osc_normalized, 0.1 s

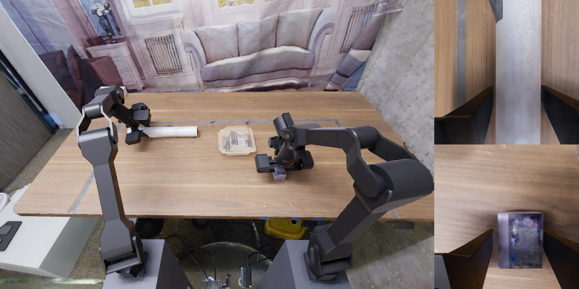R 307 -199 25, 26 1 -97, 9 -100 1, 48. L 518 340 33, 30 -34 -89, -95 -4 -30, 48. Camera -146 5 631, 69 3 -72, 1 -100 -2

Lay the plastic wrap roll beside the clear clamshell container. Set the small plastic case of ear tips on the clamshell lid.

[0.004, 0.000, 0.001, 0.000, 0.000, 0.000, 0.88, -0.001, 0.003, 0.001, 0.000, 0.000, 0.000, 0.89]
